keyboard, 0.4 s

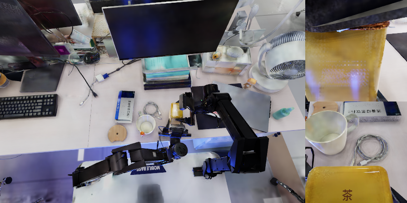R 109 765 284, -82 57 4, 7 3 100, 87. L 102 850 258, 6 13 99, 100 2 -7, 59. Camera 890, -2 91 40, 100 2 0

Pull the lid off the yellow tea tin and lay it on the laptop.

R> s1 x1 L> d1 e1 j1 x19
